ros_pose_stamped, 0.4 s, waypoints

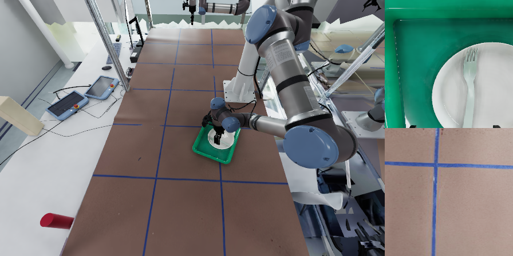R 444 -842 213, 1 -7 -100, 2 -100 7, 87. L 203 547 94, -18 9 -98, -38 -93 -2, 87. Camera 364 1105 1007, 2 -57 -82, -100 -4 0
right_pose: {position: {x: 0.4437, y: -0.8423, z: 0.2128}, orientation: {x: 0.999, y: 0.009, z: 0.002, w: 0.036}}
right_gripper: {position: 0.0872}
left_pose: {position: {x: 0.2030, y: 0.5465, z: 0.0935}, orientation: {x: -0.976, y: 0.190, z: 0.098, w: 0.027}}
left_gripper: {position: 0.0874}

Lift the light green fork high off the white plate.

left_pose: {position: {x: 0.1829, y: 0.5329, z: 0.0977}, orientation: {x: -0.976, y: 0.193, z: 0.101, w: 0.018}}
